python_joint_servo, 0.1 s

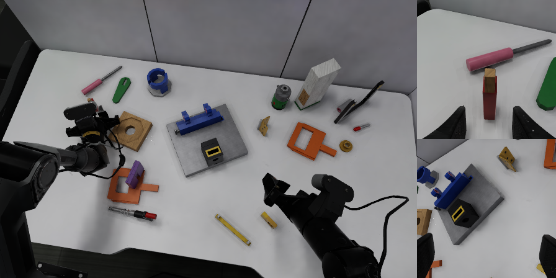R joints 24 63 -35 12 19 30, 284 -177 220, 67 35 -65, -10 -83 -55, 89. L joints -7 126 -50 -39 -48 12, 472 358 35, 79 39 -47, 44 -90 -1, 39. Camera 101 -46 870, 38 6 -92, 16 -99 0
right.servo_j([0.414, 1.098, -0.616, 0.208, 0.330, 0.529])
right.gripper.move(0.089)
left.servo_j([-0.129, 2.207, -0.880, -0.686, -0.844, 0.207])
left.gripper.move(0.039)

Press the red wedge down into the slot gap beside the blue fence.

right.gripper.move(0.088)
left.servo_j([-0.102, 2.246, -0.922, -0.639, -0.816, 0.198])
